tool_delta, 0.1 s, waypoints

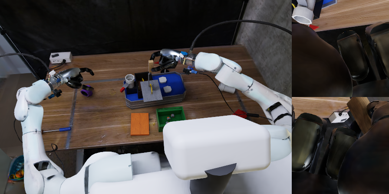R 25 685 668, -88 42 -20, 19 -6 -98, 14, tips 38 -145 240, 38 -169 240, 32 -137 143, 51 -142 133, 63 -144 118. L -278 775 650, 62 78 9, -15 0 99, 82, tips -52 121 237, -54 217 236, -17 148 143, 1 155 132, 19 160 122. Camera 1039, 0 81 59, 100 0 0

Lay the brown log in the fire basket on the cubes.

R503464502504499502486t500500500i500500500l500500500 L500500500500500500502t500500500i500499500
